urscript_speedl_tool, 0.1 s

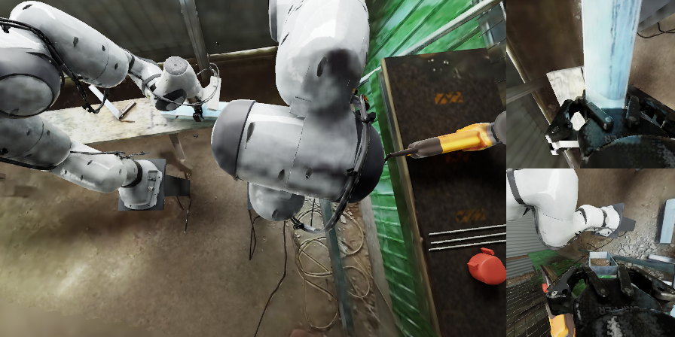R 191 597 288, 1 69 -73, -7 72 69, 51. L -230 915 392, 0 100 0, -5 0 -100, 77. Camera 936, 1 99 13, 100 -1 0

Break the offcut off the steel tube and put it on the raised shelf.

speedl(in_tool([-0.077, -0.120, -0.060, -0.30, -0.02, 0.01]), a=5) # right
rq_move(224) # right
speedl(in_tool([-0.008, 0.006, 0.004, -0.02, -0.04, -0.04]), a=5) # left
rq_move(0) # left
